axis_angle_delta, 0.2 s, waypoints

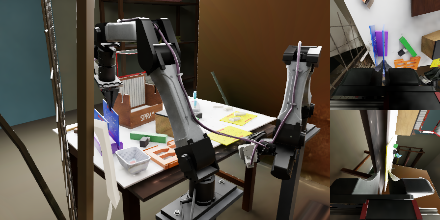R 104 -81 2, 97 3 -26, 26 1 97, 25. L 427 277 152, 24 -8 -97, -29 -96 1, 3. Camera -345 777 427, 68 -67 -31, -71 -71 -1

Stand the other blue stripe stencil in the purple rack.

right position: 0.0 0.0 0.0; gripper: 2.4
left position: -0.1 0.0 -0.1; rotation: -0.04 -1.00 0.02 0.9; gripper: 0.0
